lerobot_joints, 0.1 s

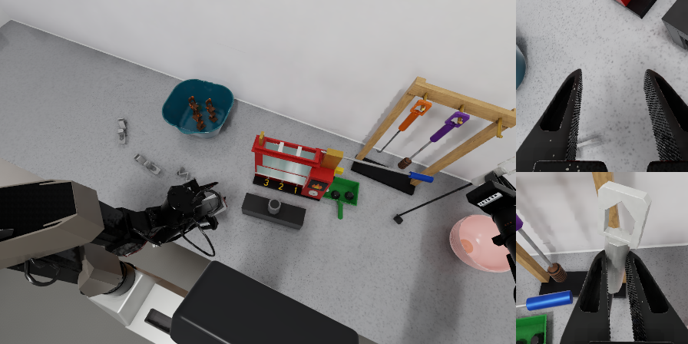R joints -3 96 -68 -17 6 9, 493 -334 295, 93 10 -35, 3 -98 -19, 16. L joints -40 91 -11 -50 22 23, 286 195 122, 82 -18 -54, -50 -70 -51, 42. Camera 128 4 727, 38 18 -91, 42 -91 0
{"right_j1.pos": -3.1, "right_j2.pos": 95.7, "right_j3.pos": -67.6, "right_j4.pos": -16.8, "right_j5.pos": 6.2, "right_j6.pos": 8.6, "right_grip.pos": 16, "left_j1.pos": -39.7, "left_j2.pos": 90.5, "left_j3.pos": -11.3, "left_j4.pos": -49.6, "left_j5.pos": 22.3, "left_j6.pos": 23.0, "left_grip.pos": 42}

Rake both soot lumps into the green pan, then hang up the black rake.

{"right_j1.pos": -1.6, "right_j2.pos": 95.9, "right_j3.pos": -65.7, "right_j4.pos": -23.4, "right_j5.pos": 8.4, "right_j6.pos": 2.3, "right_grip.pos": 0, "left_j1.pos": -32.2, "left_j2.pos": 87.2, "left_j3.pos": -11.2, "left_j4.pos": -44.9, "left_j5.pos": 18.9, "left_j6.pos": 19.9, "left_grip.pos": 42}
